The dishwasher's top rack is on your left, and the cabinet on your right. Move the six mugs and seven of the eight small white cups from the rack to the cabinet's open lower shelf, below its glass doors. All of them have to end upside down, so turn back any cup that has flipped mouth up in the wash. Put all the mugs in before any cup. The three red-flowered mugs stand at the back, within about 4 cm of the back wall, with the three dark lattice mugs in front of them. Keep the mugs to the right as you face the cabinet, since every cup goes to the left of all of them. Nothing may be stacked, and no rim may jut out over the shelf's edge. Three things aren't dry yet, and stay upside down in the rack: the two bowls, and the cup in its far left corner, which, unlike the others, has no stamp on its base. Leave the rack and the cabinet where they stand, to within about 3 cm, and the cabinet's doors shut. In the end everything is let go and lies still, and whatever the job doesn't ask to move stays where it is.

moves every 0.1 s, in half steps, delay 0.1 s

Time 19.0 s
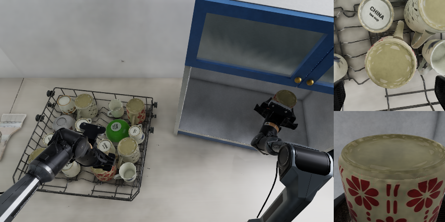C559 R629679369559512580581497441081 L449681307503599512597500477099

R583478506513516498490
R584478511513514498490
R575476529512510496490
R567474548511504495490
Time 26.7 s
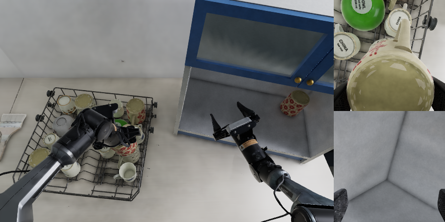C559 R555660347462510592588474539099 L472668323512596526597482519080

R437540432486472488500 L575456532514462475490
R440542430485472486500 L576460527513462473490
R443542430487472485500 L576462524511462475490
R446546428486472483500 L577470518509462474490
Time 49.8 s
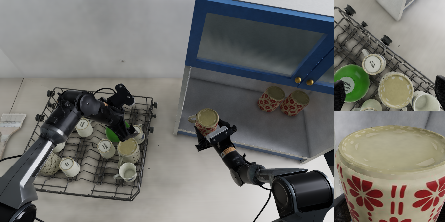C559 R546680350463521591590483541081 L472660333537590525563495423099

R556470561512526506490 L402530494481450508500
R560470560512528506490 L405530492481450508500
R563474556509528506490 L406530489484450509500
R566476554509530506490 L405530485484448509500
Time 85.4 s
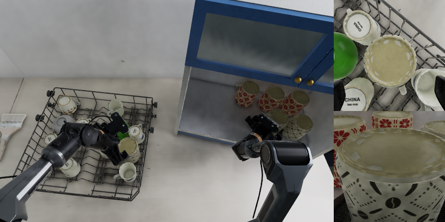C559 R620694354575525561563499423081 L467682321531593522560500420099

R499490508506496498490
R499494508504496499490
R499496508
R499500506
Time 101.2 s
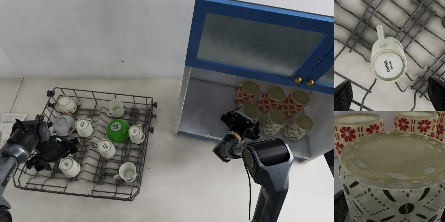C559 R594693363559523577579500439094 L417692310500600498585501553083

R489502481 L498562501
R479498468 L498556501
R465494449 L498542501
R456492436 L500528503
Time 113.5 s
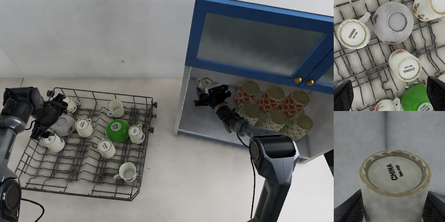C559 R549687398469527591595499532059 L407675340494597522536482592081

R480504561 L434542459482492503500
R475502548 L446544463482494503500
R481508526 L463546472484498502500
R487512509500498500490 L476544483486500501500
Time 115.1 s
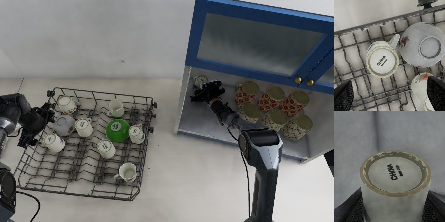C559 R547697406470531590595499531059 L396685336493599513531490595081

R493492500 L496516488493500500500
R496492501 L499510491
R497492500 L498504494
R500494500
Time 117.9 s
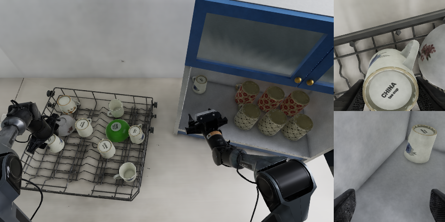C559 R540687358479539590596489527082 L394703335495600503531499595054

R479500419499496486500 L500406500512500503490
R476498419501494484500 L508398501518502504490
R474494420501492484500 L517400503519504506490
R473492421501490484500 L541418510518508504490
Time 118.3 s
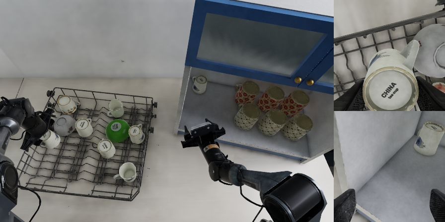C559 R534685343478540589593481532082 L394688336492599512532491594054

R474492423503488483500 L563436516514512502490
R474494423504486485500 L580454522513514501490
R476496422504484485500 L585462522509512499490
R469492426504482485500 L588466520510512497490
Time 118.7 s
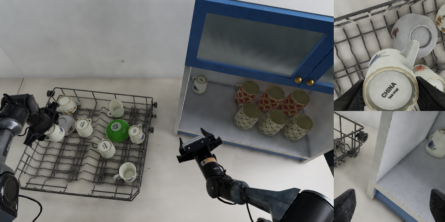C559 R529683332473539588589474538082 L404683338492598517539487591054

R464486430505480486500 L589466517509512496490
R456480438507480490500 L590466519509512496490
R450476445507478493500 L592468518509512496490
R446472453506478495500 L594468514509512496490
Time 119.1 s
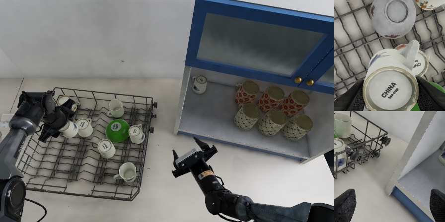C559 R521678321464537586582468548082 L418681341494598521547484587054

R442470458508478497500 L594468511508512494490
R439470470507482500500 L594468511510512493490
R438472478507484503500 L595468508510512493490
R452482498506490501500 L594468504510512493490
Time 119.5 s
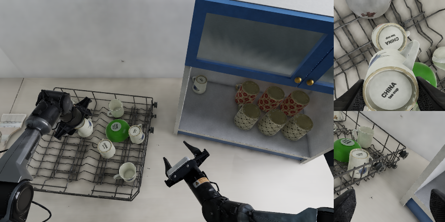C559 R511673315454533582576466556082 L432679342497597524554481582054

R462494512504494499500 L596468503509512491490
R476504515 L597468502510512490490
R485506511 L598468499510512490490
R495506506 L598470496510510490490
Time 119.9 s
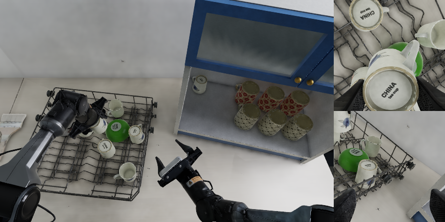C559 R507671316452532582574465557082 L446677342501596527560478577054

R497508507 L598470496510510490490
R499508506 L600470495509512489490
R499508506 L599470493509512489490
R498504504 L598474489509512489490
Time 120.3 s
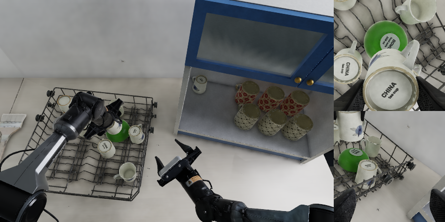C559 R507672316452532582574465557082 L460674340506595529565474572054

R497502502 L598478486507512490490
R498502501 L596480483506512488490
L596480480506512488490
L594482477505512489490
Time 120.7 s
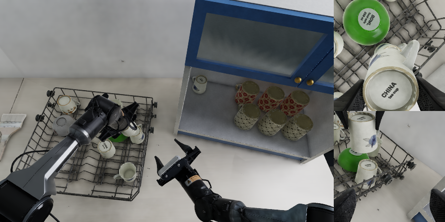C559 R506672316452532582574465557082 L474673337511595531569471566054

L595482474503512488490
L569484483503506490490
L562484483503506490490
L559484482503506490490
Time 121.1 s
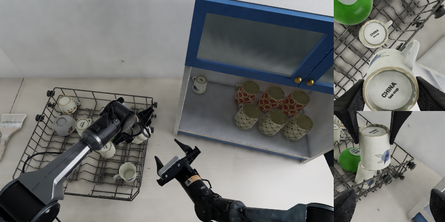C559 R506672316452532582574465557082 L485672333515594530573469561054

L558484481503506490490
L547484486503504490490
L541484488503502490490
L537484490501502492490
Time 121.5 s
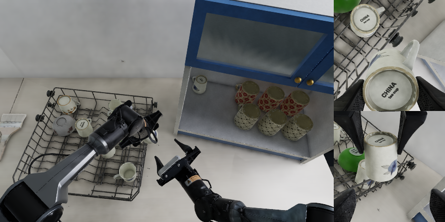C559 R506672316452532582574465557082 L491672330517594530574467559054

L537484490501502492490
L536486489503502493490
L533486488503502493490
L532486489503502493490
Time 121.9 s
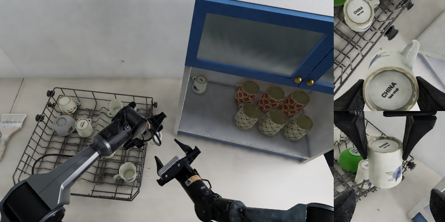C559 R506672316452532582574465557082 L495672329519594530575467558054

L530486491501502492490
L530484493501502492490
L525484497503502493490
L520484498503500493490
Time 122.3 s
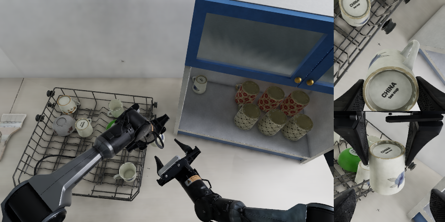C559 R506672316452532582574465557082 L497672328519593530575466556054

L516486498503500493490
L514486499503500493490
L514486499503500493490
L514486499501500494490
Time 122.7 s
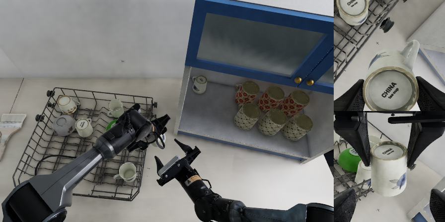C559 R506672316452532582574465557082 L497672328520593530575466556054

L512488499
L509490499
L504496499
hold
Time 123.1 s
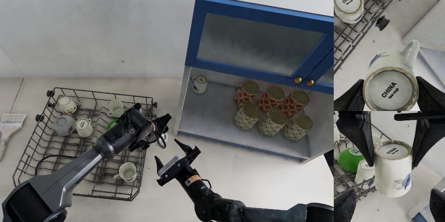C559 R506672316452532582574465557082 L499671327522593531575464556054

hold
hold
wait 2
R491506521502500499500
R479510542504500499500
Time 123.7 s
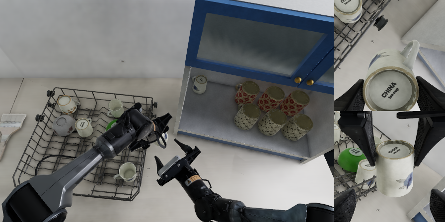C559 R506673317452532582574464557082 L499670328522592531574463556054

R469512557
R461508562506498501500
R462506557
R464506553
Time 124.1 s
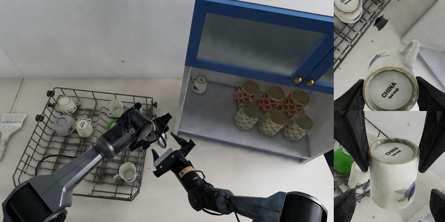C559 R501677327453532582573462556082 L499670328522593531575464556054

R472502537
R480498527
R488494514
R490494507
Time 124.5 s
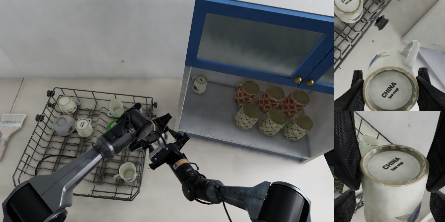C559 R499678331453531582573462556082 L499670328522593531575464556054

R492494503
R492494503
R492494503
R492494503
R494496502500500503460
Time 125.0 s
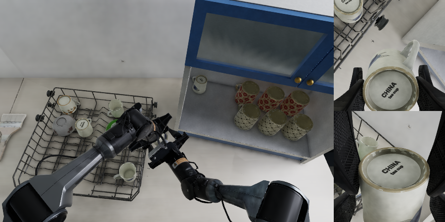C559 R498678332453531583573462556075 L499670328522593531575464556054

R496498501500500500460
R498500501500500500473
R498500501500500500483
R498500501500500500483 L499500498500500500529
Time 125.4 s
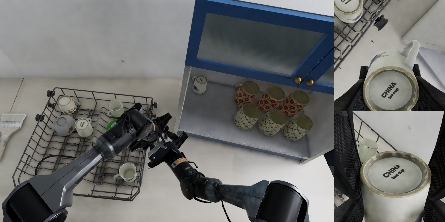C559 R498678332452531582573462556059 L499670328522593531575464556054

R498500501500500500483 L499498498500500500529
R513502501504502502490 L495488494500500500520
R526502501506504505490 L493480490
R546520502502510503490 L476466498501504504500
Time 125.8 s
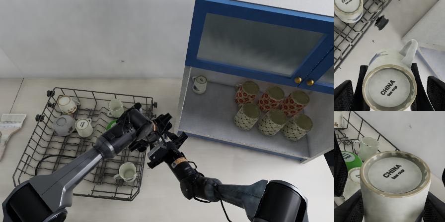C559 R499679332453530583574463556059 L498670327522593530575464556082

R561536503497514502490 L460458506503510508500
R571542503492520499490 L443468524507520513500
R577542504490522500490 L429482541507524517500
R582536508490526500490 L425496549508528519500
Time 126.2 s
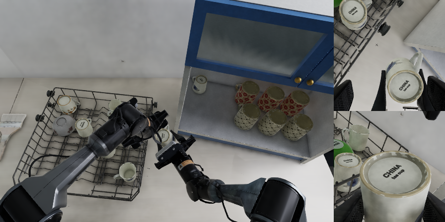C559 R508685332460534585578464551059 L492665330519593531580467549082

R587532511490528503490 L425504549507528520500
R587516521495532506490 L425510547504528519500
R585502530498534511490 L424514545504528519500
R581484540503536515490 L423516543502530520500
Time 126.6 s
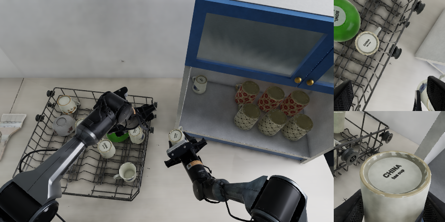C559 R521689336473538588586469540059 L480665338515594531589474536082

R577476546507536517490 L422518542501530519500
R573472551509536516490 L419518538501530519500
R570468556510536517490 L420518536501530519500
R568470560510534517490 L419518534500530517500
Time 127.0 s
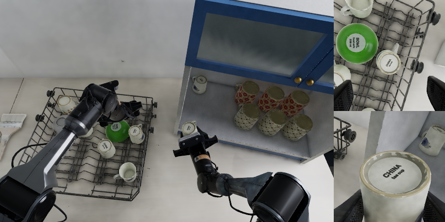C559 R533687344488535593594475522059 L467667344511595531596482521082

R569478559507534517490 L419518531498528518500
R566484558506534515490 L417520528498528518500
R566488558505532514490 L415518526500530517500
R562492559505530514490 L414518525499530516500
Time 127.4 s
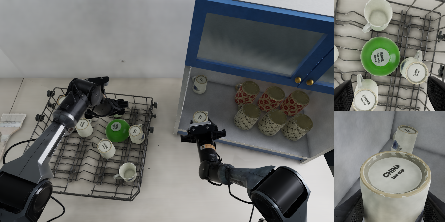C559 R543684354502533595598483504059 L454669349507595529599491506082

R559494561505528514490 L413520523497530517500
R550494565505524514490 L415522519497530517500
R543492570507520513490 L414520515496530515500
R540492572505518511490 L414522510496530515500
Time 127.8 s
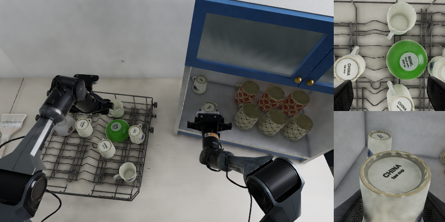C559 R552684365513531594599490489059 L440672352503596527599499490082

R540494572507516510490 L414526508493528515500
R540498570506514508490 L421538500489526513500
R542500568506514508490 L427548494485526511500
R542502568506512508490 L443558486483520507500
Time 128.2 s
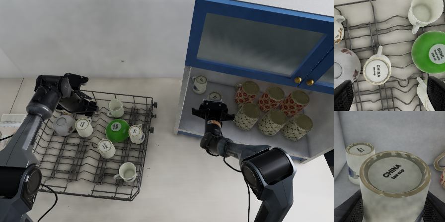C559 R560685379522529593598496479059 L426677353500597523596506474082

R542502568505510506490 L462566478481514504500
R542504566505510504490 L482564478481508501500
R542506566505508504490 L493558483486504501500
R533506570504504502490 L496538491493502500500
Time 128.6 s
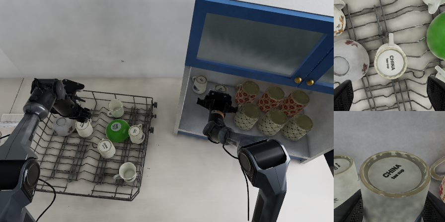C559 R566686389526528592596500473059 L422684351500599514595505470082

R528504573 L498522494
R515500551 L497512500
R510500545 L498508501
R509502543 L497508500
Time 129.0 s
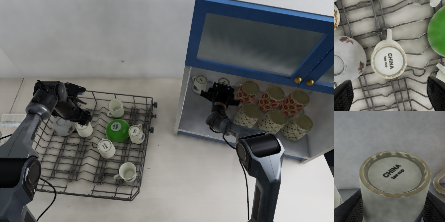C559 R570689398527528592596502471059 L422686350500599513595504470082

R510502545 L497508500
R509498530 L497508500
R503506515 L500506500
R498510504499498496490
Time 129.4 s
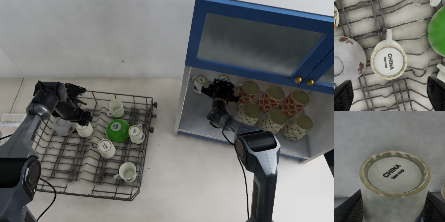C559 R571691404527529592596502472059 L422687350500599513595504470082

R496514501
R496510501499498498490
R494506499
R494504499
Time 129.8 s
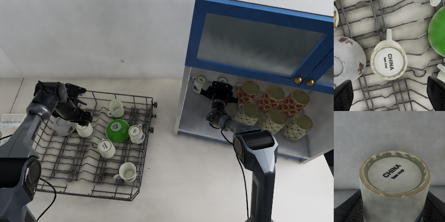C559 R571696404526531592596500473059 L422687350500599513595504469082

R494504499500498500490
R497504500
hold
R497496500
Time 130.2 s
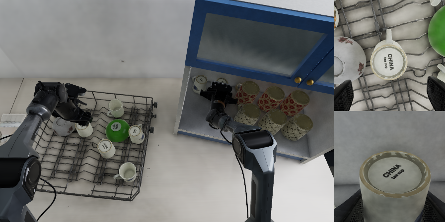C559 R571697404526531591596500473059 L422687350500599513595504469082

R497496500
R497496500
R497496500
R499496498
R499496498
R499496498
hold
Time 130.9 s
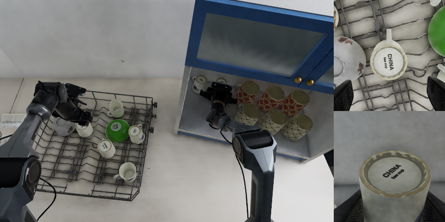C559 R571697404525531592596500473059 L423687350500599513595504469082

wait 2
R502496499
hold
R500498500500500500515 L501520504497500500500
R500498500500500500515 L500542510
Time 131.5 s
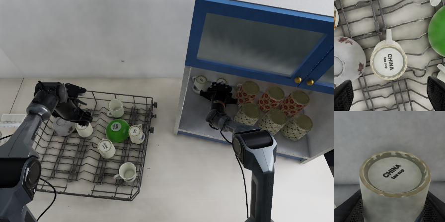C559 R571697403525531592596500473062 L423688350500599513595504469082

R500496500500500500511 L501558512
L501564512498500501500
R496492484 L501560512
R490490465 L498552511
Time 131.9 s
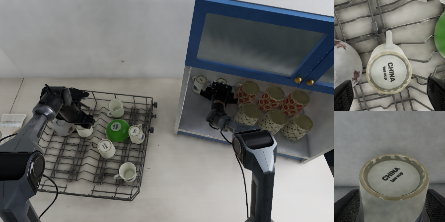C559 R571696403526530592596500473072 L423698351500599511595503469082

R483484446 L499536508
R476478436 L497524507
R465478431498498501500 L498510504
R460480430497498500500 L498504501
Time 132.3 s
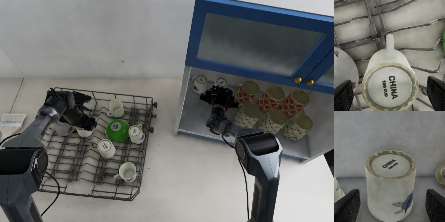C559 R568692393525530592597498474072 L423703352500599511595503469082

R457486430493496497510
R456492428492494496510
R457498427490492493505
R459500426490492493500 L498500501
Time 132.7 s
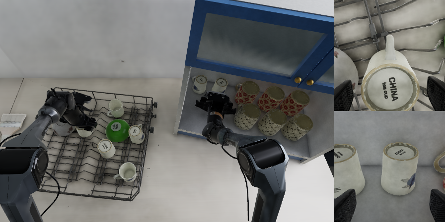C559 R561689382523533592597496477081 L423704352500599511595503469082

R461502425489492491500 L498500501501500502460
R463502425489492491500 L498500501501500502460
R465504424489490488500 L498500501500500500473
R467504423489490488500 L500500500500500500485
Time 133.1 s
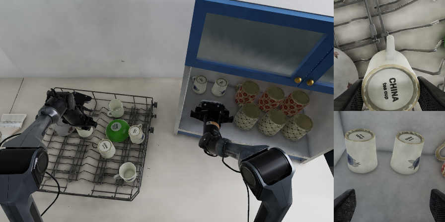C559 R555688370519536591598490483081 L423704352500599511595504469058

R467502423489488488500 L500478500501500502485
R465500424490486490500 L498456501503500500484
R461498425492484489500 L500428500508500501490
R459498426493482487500 L501404502513500501490
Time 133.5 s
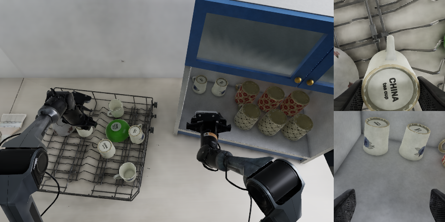C559 R549686357514539591598484492081 L422701352500599512595504469058

R459498426493480487500 L506394501519498499490
R461496425493478487500 L513398498522496499490
R463496425495476486500 L539418499519488496490
R463498425495476486500 L562438497514482492490
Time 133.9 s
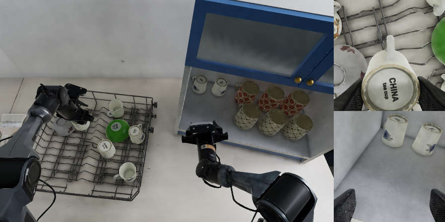C559 R542684345505541591597478505081 L424686353500597522596507472058

R463500425495474486500 L579460497509478489490
R462500426497472485500 L584468496507476485490
R459498426498470487500 L584472494506474484490
R457498427498468487500 L584470494506472484490
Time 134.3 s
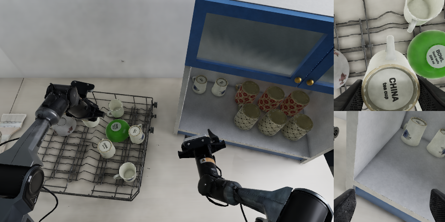C559 R534682332491541591593470523081 L439682352503597526599501486058

R452492433500468490500 L586470492506472484490
R446490438501468492500 L589468493506472481490
R439486446504468495500 L587466491506474481490
R435482451503468498500 L587464491506474481490
